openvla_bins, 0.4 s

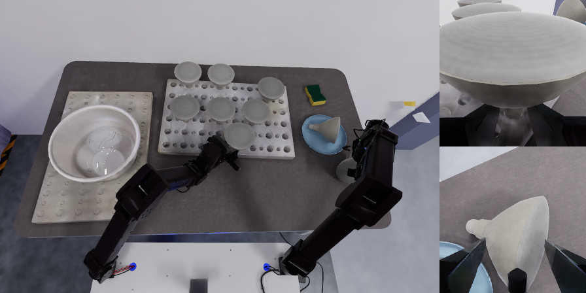R 517 73 939, 23 44 87, -35 87 -35, 73. L 64 -2 987, 68 -40 62, 66 70 -28, 33. Camera 925, 7 -44 -90

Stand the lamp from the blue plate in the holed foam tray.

128 123 116 128 128 128 90 126 129 129 127 128 129 0
